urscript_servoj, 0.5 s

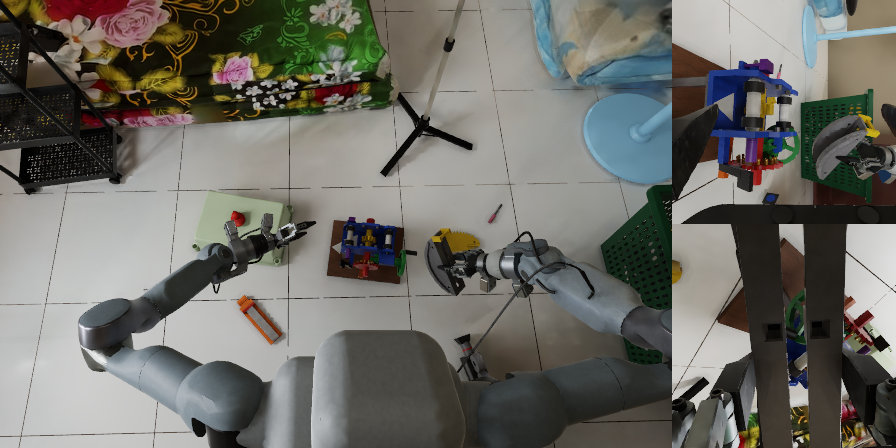R joints 41 15 -119 101 -101 12 25, 372 -271 249, 22 58 -78, -64 69 33, 52. L joints 20 -31 59 -80 -126 19 34, 475 122 258, 41 -86 -30, 1 -32 95, 100. Camera 59 51 1515, 32 0 -95, 0 -100 0
servoj([0.7188, 0.2560, -2.0746, 1.7563, -1.7586, 0.2107, 0.4388]) # right
rq_move(124) # right
servoj([0.3419, -0.5367, 1.0356, -1.4004, -2.2062, 0.3363, 0.5911]) # left
rq_move(3) # left

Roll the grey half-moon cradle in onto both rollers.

servoj([0.5481, 0.4774, -1.9195, 1.6851, -1.7421, -0.1243, 0.5490]) # right
rq_move(159) # right
servoj([0.3547, -0.5369, 1.0192, -1.4004, -2.2025, 0.3391, 0.5866]) # left
rq_move(2) # left
